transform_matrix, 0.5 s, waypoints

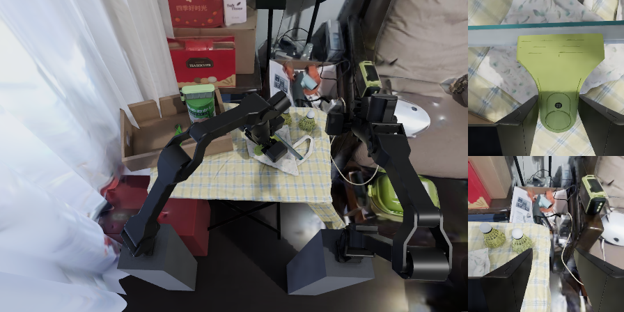R 356 -316 197, 80 -1 -60, -1 -100 1, 44. L 327 -53 70, 12 -14 -98, -75 -66 0, 35. Camera -185 20 887, 50 2 -87, 3 -100 -1
right matrix: 0.601 -0.011 0.799 0.356 -0.001 -1.000 -0.013 -0.316 0.799 0.007 -0.601 0.197; gripper: 0.044
left matrix: 0.645 -0.754 0.123 0.327 -0.740 -0.657 -0.143 -0.053 0.188 0.001 -0.982 0.070; gripper: 0.035

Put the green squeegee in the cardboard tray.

right matrix: 0.602 -0.012 0.798 0.356 -0.002 -1.000 -0.013 -0.316 0.798 0.006 -0.602 0.197
left matrix: 0.570 -0.664 0.485 0.306 -0.549 -0.746 -0.376 0.050 0.611 -0.052 -0.790 0.138; gripper: 0.023
